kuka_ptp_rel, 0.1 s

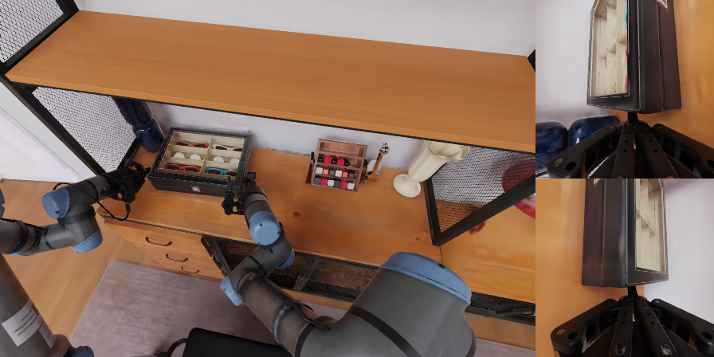R joints -34 -143 -86 13 66 -61, 680 92 69, 75 38 -54, 57 4 82, 0. L joints -66 -127 -128 32 54 103, 655 455 71, 79 -28 -54, -58 -4 -82, 0. Camera 217 -73 855, 52 10 -85, 19 -98 0

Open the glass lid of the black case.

R: PTP_REL {A1 0.26, A2 0.78, A3 -0.68, A4 -0.15, A5 -0.19, A6 0.16}
R: GRIP(0.2)
L: PTP_REL {A1 0.12, A2 1.02, A3 -0.63, A4 -0.38, A5 -0.11, A6 0.10}
L: GRIP(0.0)
